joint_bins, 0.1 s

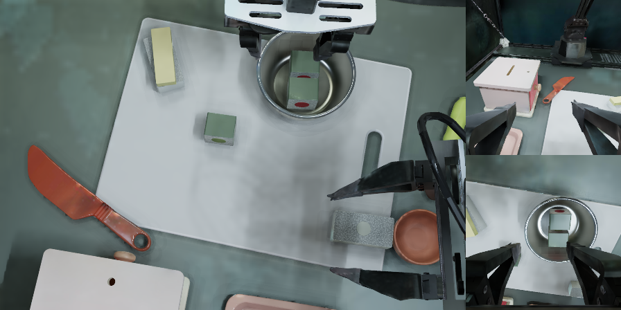R joints 17 31 -20 1 81 -78, -148 0 107, 1 -4 -100, -11 99 -4, 58. L joints 8 -19 59 -2 -26 1, 65 73 206, 14 -95 -26, -99 -15 1, 59. Camera 152 -10 778, -24 -5 -97, -17 99 -1

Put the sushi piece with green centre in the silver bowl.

129 127 130 128 127 129 255 128 128 128 128 128 128 255
